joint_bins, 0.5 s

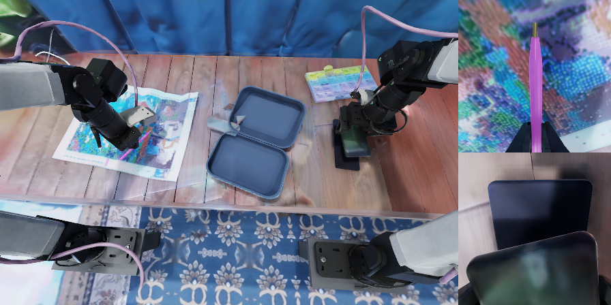R joints -7 110 69 -50 0 -1, 329 -349 43, -1 0 -100, -10 -100 0, 68. L joints -7 97 53 -48 0 28, 263 277 43, -3 1 -100, -58 -82 1, 6. Camera 59 -21 529, 36 4 -93, 5 -100 -2

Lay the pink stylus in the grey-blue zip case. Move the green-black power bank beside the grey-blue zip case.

128 128 128 128 128 128 157 128 128 128 128 128 128 0
